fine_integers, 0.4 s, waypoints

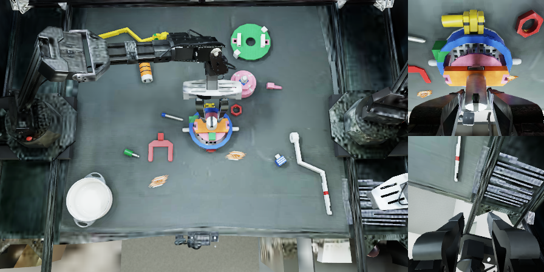R -220 -417 179, -18 2 -98, 26 -96 -7, 30. L 4 -24 92, -49 -1 -87, 0 -100 1, 29. Camera -264 -1 990, 24 0 -97, -1 -100 0
-21960,-41734,17861,-30524,-4153,2768,3003,360,-2412,9222,30258,11,-8009,2863

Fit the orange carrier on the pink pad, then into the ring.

-21926,-41750,17852,-30488,-4206,2814,3022,340,-2267,8053,30376,-78,-8052,0
